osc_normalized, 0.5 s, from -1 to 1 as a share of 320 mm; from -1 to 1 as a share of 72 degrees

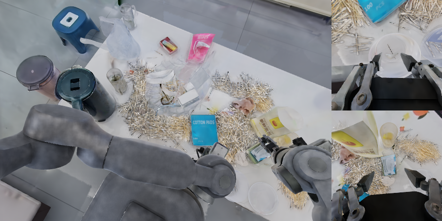R 420 -303 113, 28 -19 -94, -56 -83 0, 88. L 250 -86 45, 5 0 -100, -11 -99 0, 53. Camera 213 32 753, 27 14 -95, 45 -89 0

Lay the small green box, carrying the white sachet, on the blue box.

[0.000, 0.000, 0.000, 0.000, 0.000, 0.000, -1.00, 0.019, 0.043, 0.300, -0.003, -0.022, 0.001, -0.23]
